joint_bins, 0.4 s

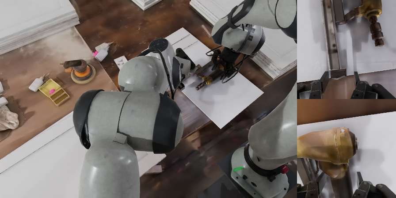R joints -19 15 -8 -144 28 150 39, 399 -474 34, 1 20 -98, -100 2 0, 61. L joints -40 44 -10 -99 -17 154 61, 460 -274 27, -3 -33 -94, -100 4 2, 51. Camera 17 175 962, 42 -27 -87, -55 -84 0

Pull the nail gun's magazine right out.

128 127 127 128 127 127 128 174 127 128 129 128 127 127 128 150
